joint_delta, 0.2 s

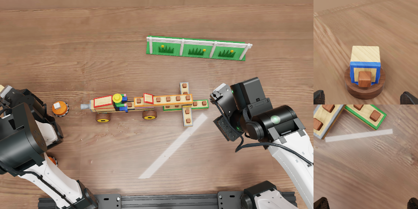R joints 19 65 56 -63 -2 -18, 234 -168 167, 34 12 -93, 59 -80 11, 58. L joints 28 116 31 66 -26 -7, 346 518 61, 56 78 -28, 81 -58 0, 58. Camera 20 38 903, 33 -1 -94, -2 -100 0

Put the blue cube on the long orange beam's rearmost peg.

R500500500500500500499 L519534562475508502499
